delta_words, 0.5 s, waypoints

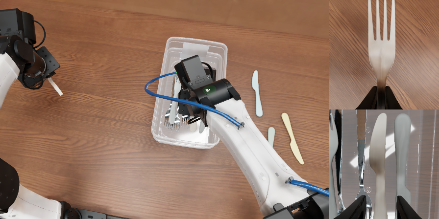R 97 639 222, 8 95 30, 99 -4 -15, 32. L -351 613 312, -23 93 28, 77 0 64, 9. Camera 754, 0 95 31, 100 0 0

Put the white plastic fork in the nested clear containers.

R right 40 up 111 away 16 tipaway 3 ccw 2 tipleft 1 open 7 L right 148 up 46 near 26 tipnear 1 cw 15 close 9
